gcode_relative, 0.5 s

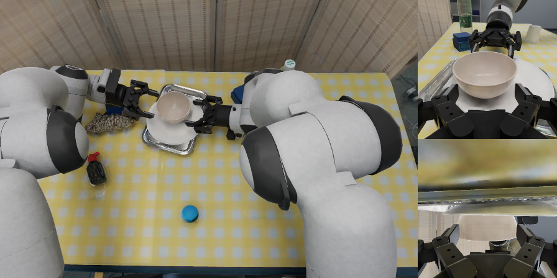R 594 26 57, 30 90 -30, -94 33 4, 80. L 624 157 65, -14 -93 -34, -99 13 4, 80. Camera 126 -22 898, 40 -1 -92, -3 -100 0

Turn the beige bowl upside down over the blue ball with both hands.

T1 G91 G1 X7.5 Y20.6 Z2.5 A-0.2 B0.3 C0.1 S80.0
T2 G91 G1 X-2.0 Y-22.2 Z1.4 A-0.6 B0.5 C0.0 S79.8
